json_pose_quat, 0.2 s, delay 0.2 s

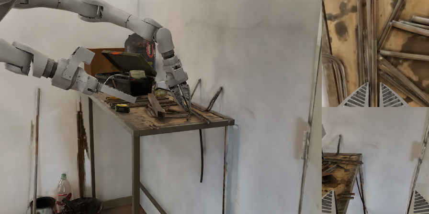R 331 -264 150, 92 0 -40, 1 -100 3, 119. L 704 31 24, 34 -6 -94, -93 15 -35, 13. Camera 8 -1307 363, 38 90 -22, 92 -39 1
{"right": {"position": [0.331, -0.264, 0.150], "rotation": [0.009, 0.836, 0.011, 0.549], "gripper": 0.119}, "left": {"position": [0.704, 0.031, 0.024], "rotation": [0.113, -0.638, 0.750, -0.135], "gripper": 0.013}}

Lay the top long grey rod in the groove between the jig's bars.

{"left": {"position": [0.706, 0.030, 0.018], "gripper": 0.015}}
